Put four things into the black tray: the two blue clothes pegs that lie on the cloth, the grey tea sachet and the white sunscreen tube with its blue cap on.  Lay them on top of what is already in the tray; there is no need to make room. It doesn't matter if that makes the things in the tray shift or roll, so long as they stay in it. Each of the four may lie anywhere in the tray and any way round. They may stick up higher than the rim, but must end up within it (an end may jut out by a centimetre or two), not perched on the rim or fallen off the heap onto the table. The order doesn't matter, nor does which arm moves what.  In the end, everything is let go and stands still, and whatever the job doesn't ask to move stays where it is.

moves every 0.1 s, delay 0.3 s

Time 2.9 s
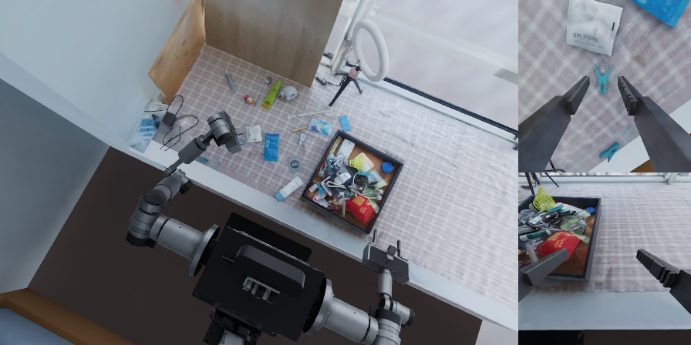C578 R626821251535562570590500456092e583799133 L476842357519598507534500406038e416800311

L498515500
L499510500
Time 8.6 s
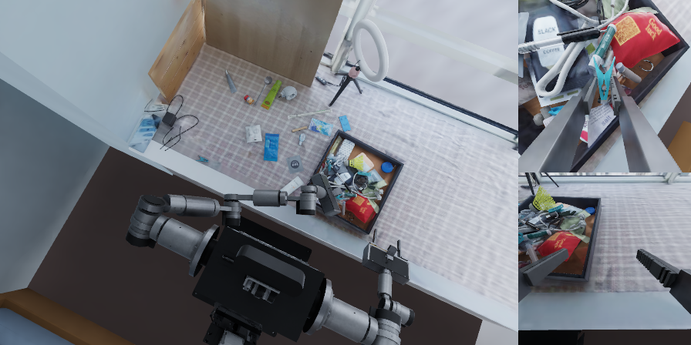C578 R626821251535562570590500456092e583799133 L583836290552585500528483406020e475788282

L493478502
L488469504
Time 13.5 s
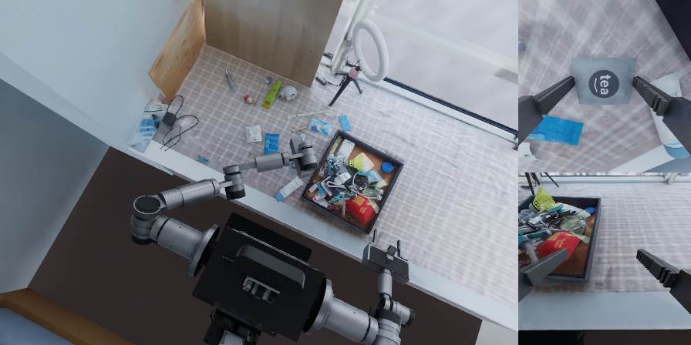C578 R626821251535562570590500456092e583799133 L542853331501600501523501403077e476770304

hold
hold
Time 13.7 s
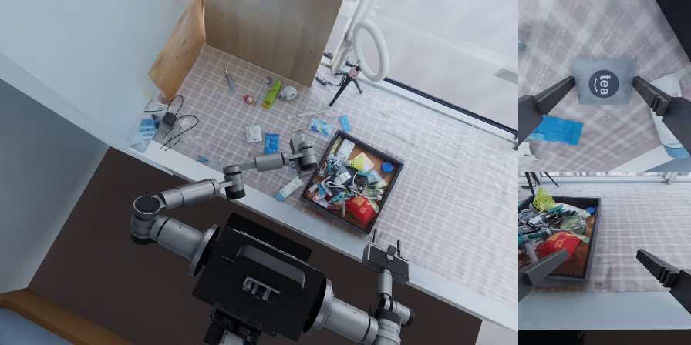C578 R626821251535562570590500456092e583799133 L542853331501600501523501403077e476770304

L500499500501500497500
L500498500501500495500
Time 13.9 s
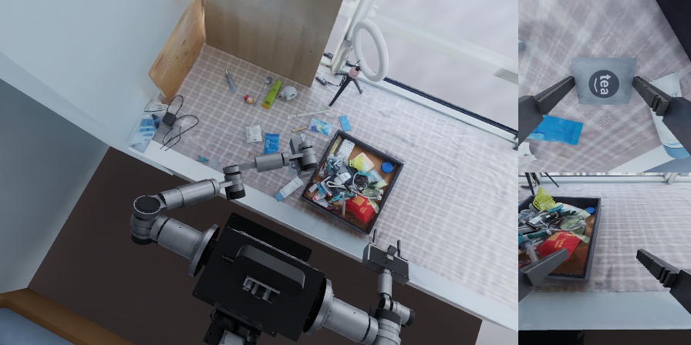C578 R626821251535562570590500456092e583799133 L542853331501600501523501403077e476770304

L497500500502500492500
L499499500503500488500
L498500499503501485500
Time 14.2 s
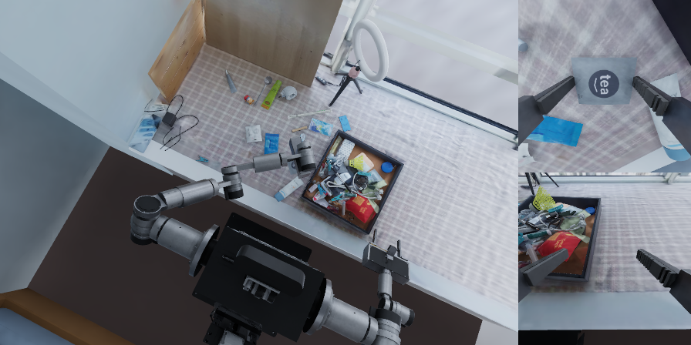C578 R626821251535562570590500456092e583799133 L542853331504600502524501403077e473774305

L499500500504501483500
L497502500504500483500
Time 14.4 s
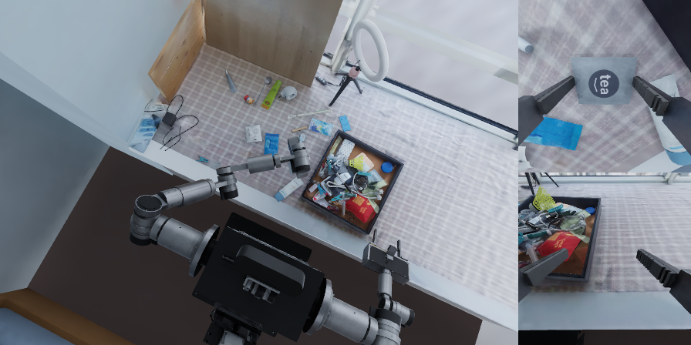C578 R626821251535562570590500456092e583799133 L542852331512599504524501403077e467781305

L498500499505500482500
L498491499503500490500
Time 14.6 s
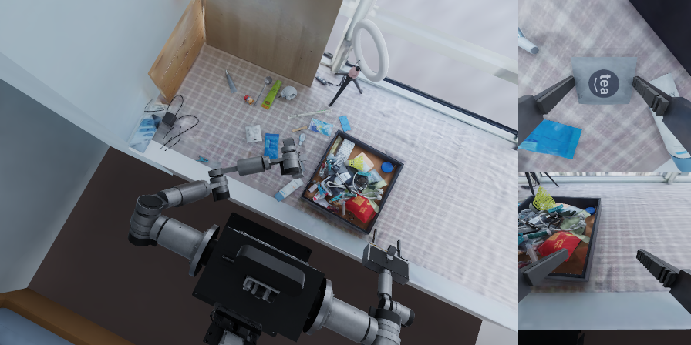C578 R626821251535562570590500456092e583799133 L543851331524597506523500403077e459789305

L498482498
L508464498501504499500
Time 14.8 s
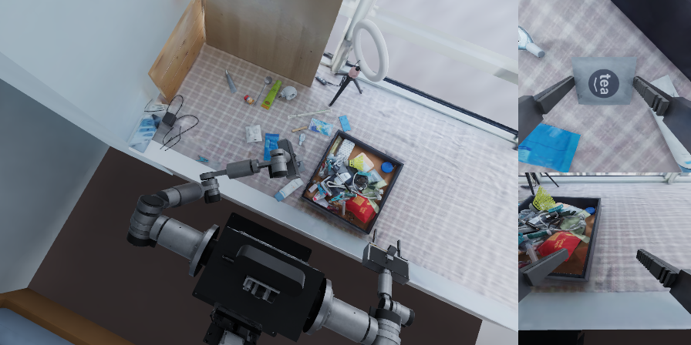C578 R626821251535562570590500456092e583799133 L543850331538592510523501403077e450796303

L514450497503508498500
L527455494505511498500
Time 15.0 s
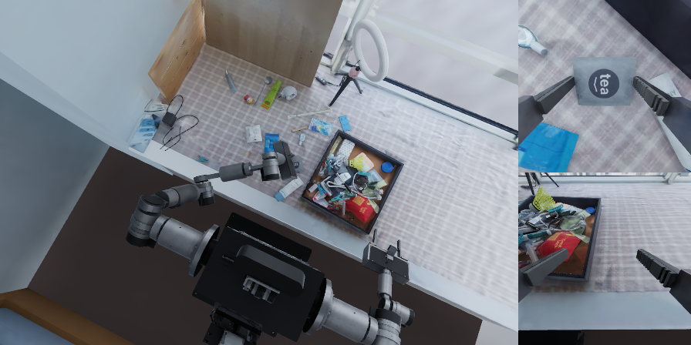C578 R626821251535562570590500456092e583799133 L541849331542590511524501403077e446799302

L540465491506513498500
L549476490507514497500
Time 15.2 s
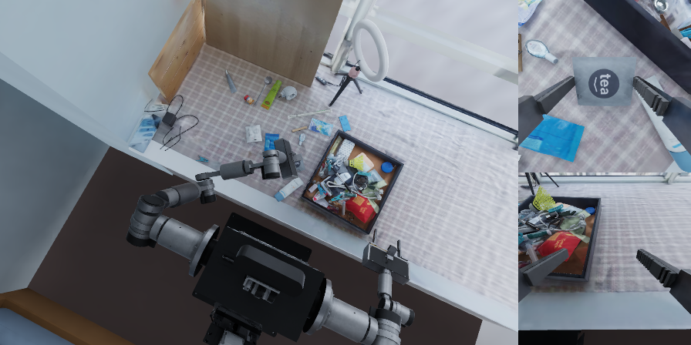C578 R626821251535562570590500456092e583799133 L543841331543590510520502402077e448797304

L553487488507514497500e536478491
L555492486506513497500e537478486
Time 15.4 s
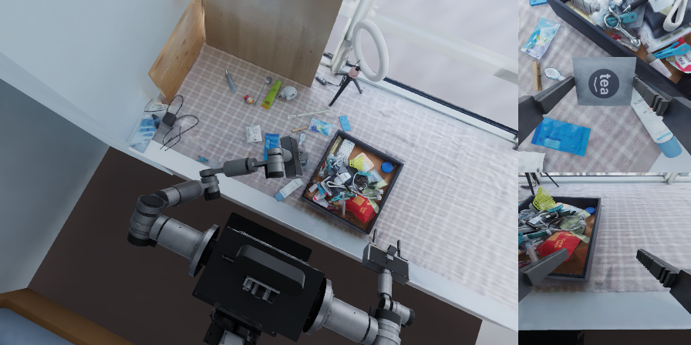C578 R626821251535562570590500456092e583799133 L550831329545589510511506401077e453792307

L555496485505512498500
L546502488503507499500
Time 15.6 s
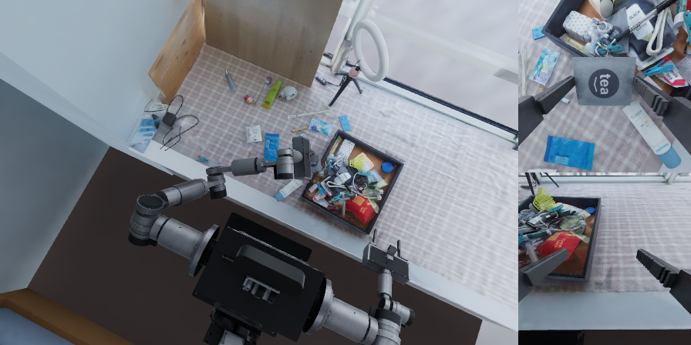C578 R626821251535562570590500456092e583799133 L561827327548587510500511401077e461787306

L538506491501503499500
L527507493
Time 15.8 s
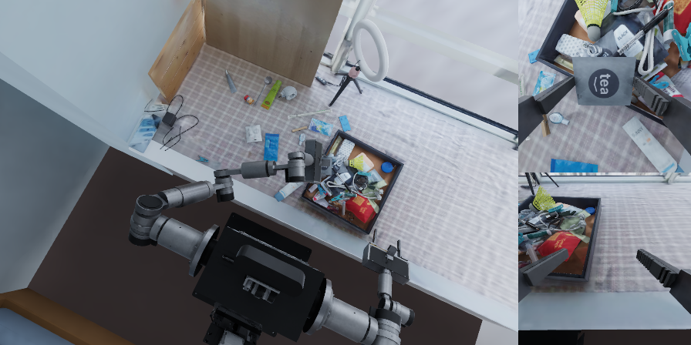C578 R626821251535562570590500456092e583799133 L573827323550586509491515402077e468782303

L515512496
L508510497
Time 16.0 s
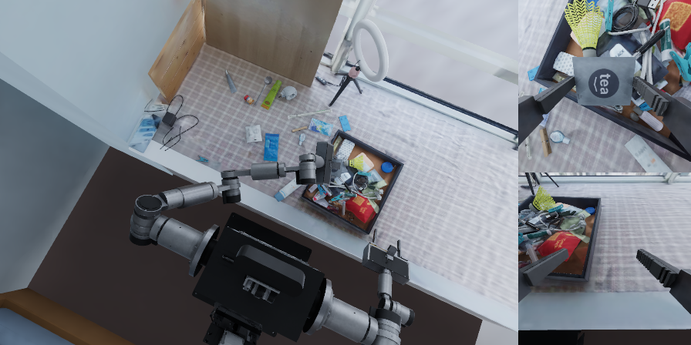C578 R626821251535562570590500456092e583799133 L582828321551586508487517402077e475776301

L505506498
L502503500
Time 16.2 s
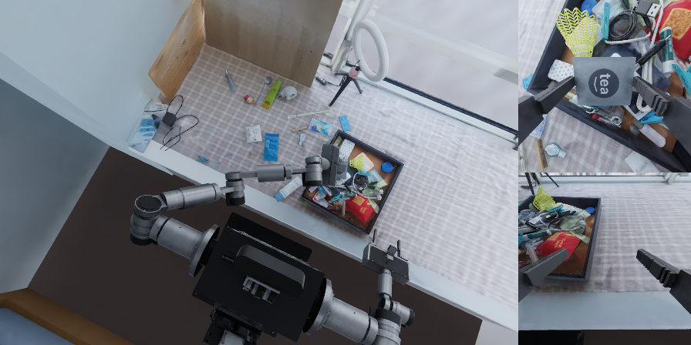C578 R626821251535562570590500456092e583799133 L587831320551586508487517402077e478773299

hold
hold
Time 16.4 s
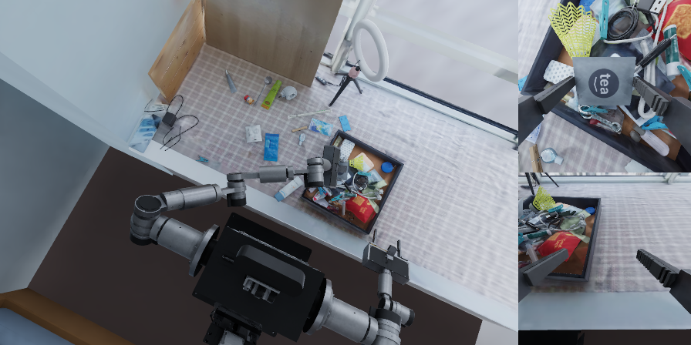C578 R626821251535562570590500456092e583799133 L588833319551586508487517402077e479772298

hold
L500501500
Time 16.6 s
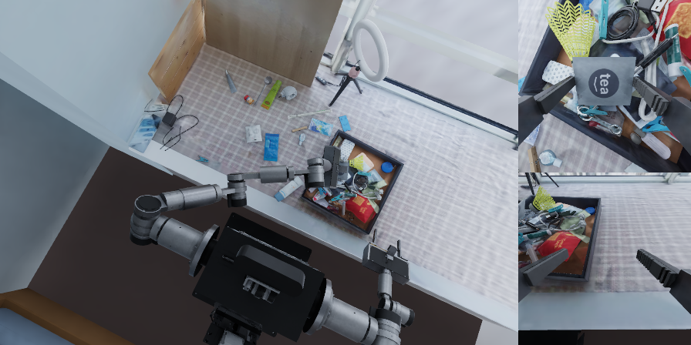C578 R626821251535562570590500456092e583799133 L588833319551585508487517402077e480772298

L500502500
hold
L500502500
L500503500
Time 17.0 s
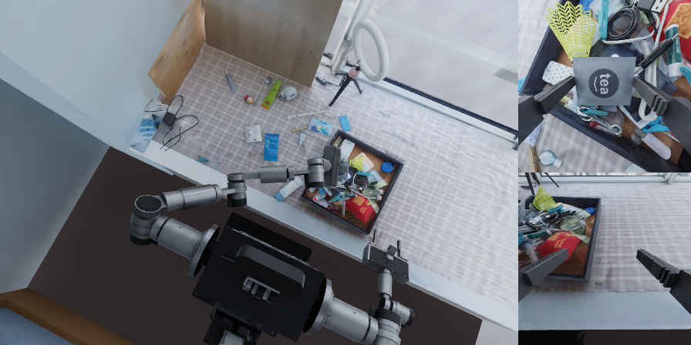C578 R626821251535562570590500456092e583799133 L588833319551585508486517402077e480772298

L500503500
L500500500
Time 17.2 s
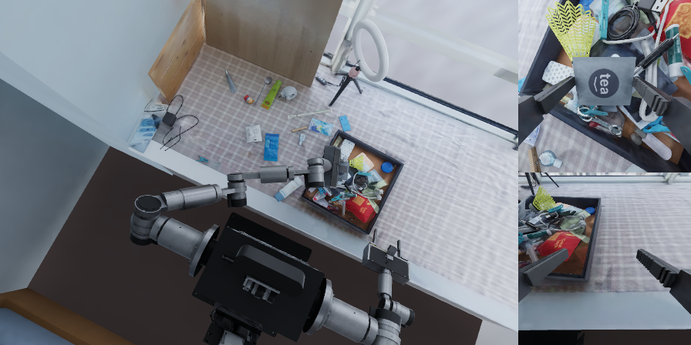C578 R626821251535562570590500456092e583799133 L588833320552585508486517402077e480772298

L500500500
hold
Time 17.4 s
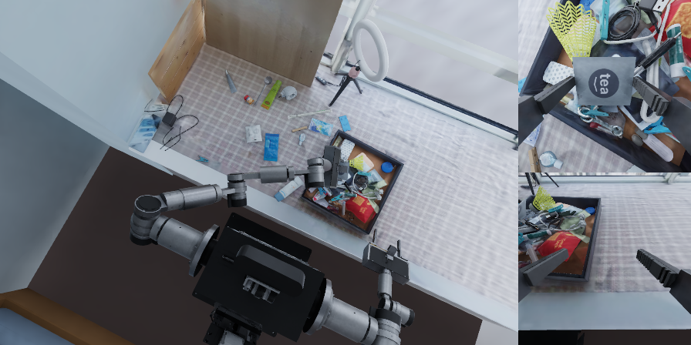C578 R626821251535562570590500456092e583799133 L589833320552585508486518403077e480772298

hold
L500500500500500500516
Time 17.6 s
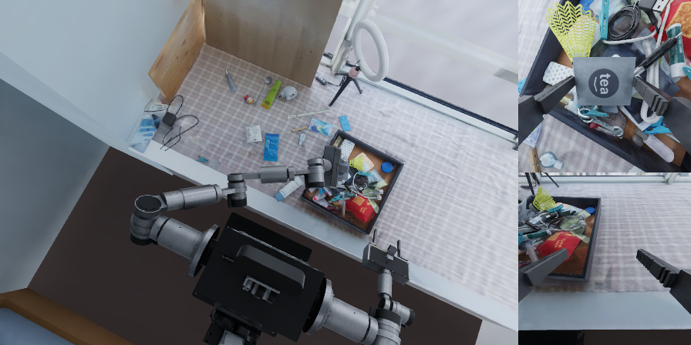C578 R626821251535562570590500456092e583799133 L589833320552585508486518403077e480772298

L500499500500500500516
L498494500500500500509
L497489499
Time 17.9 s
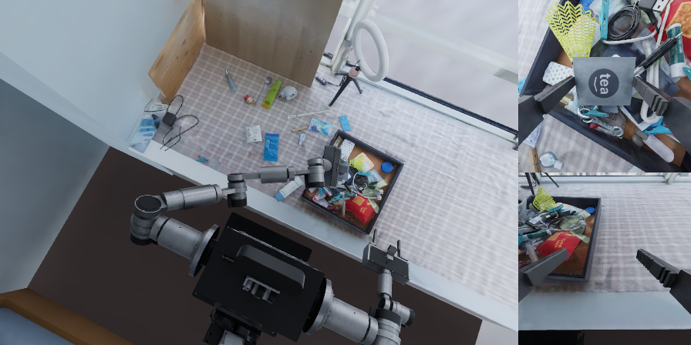C578 R626821251535562570590500456092e583799133 L589833320552585508486518403080e480771298

L490480500
L482473500
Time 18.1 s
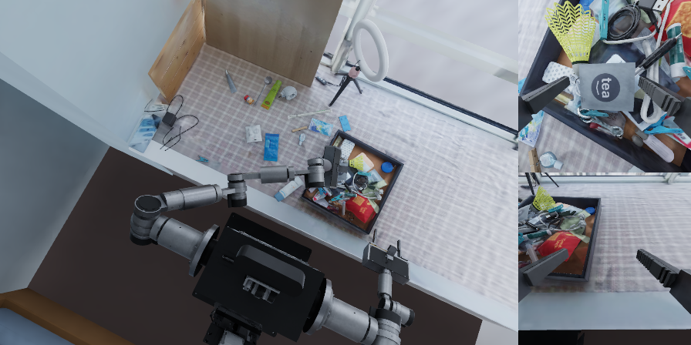C578 R626821251535562570590500456092e583799133 L589834320552585508486518403092e480771298

L462481503500500502495
L444489506500501504495
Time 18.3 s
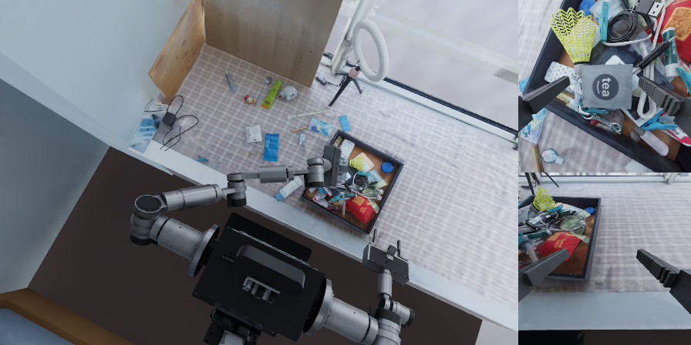C578 R626821251535562570590500456092e583799133 L587830319552585508486517402092e479772299

L436499508499501506493
L436504509499501507495
